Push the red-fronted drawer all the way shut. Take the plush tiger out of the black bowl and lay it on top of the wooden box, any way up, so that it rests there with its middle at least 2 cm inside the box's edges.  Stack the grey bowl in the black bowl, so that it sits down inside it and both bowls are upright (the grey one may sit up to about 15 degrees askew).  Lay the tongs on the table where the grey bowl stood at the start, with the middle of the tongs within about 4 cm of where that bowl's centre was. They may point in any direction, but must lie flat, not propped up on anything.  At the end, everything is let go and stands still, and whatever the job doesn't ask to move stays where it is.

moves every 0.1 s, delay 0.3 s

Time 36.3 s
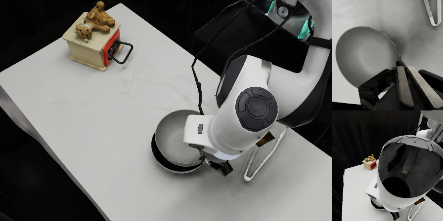C556 R527683335489598518559521422004e580550408

R495509506500494503496
R494507506500494503496
R494506506500494503496
R494506506500494503496
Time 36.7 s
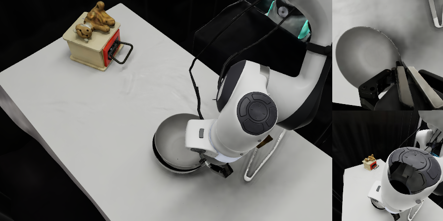C556 R527687335488598518562521425004e580552407

R493504506500494503496
R493501506500495503496
R494499506500496503496
R494499506500496503496
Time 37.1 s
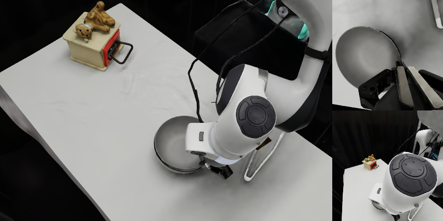C556 R527690335488598518564521426004e579553406

R494498505500496503496
R494498505500496503496
R495498506500497503496
R497498505500498502522
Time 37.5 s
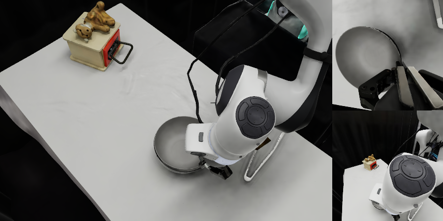C556 R527691335488598518564521426004e579553406

R499497505500499501522
R500496505501500501522
R501496504500500500510
R503495501
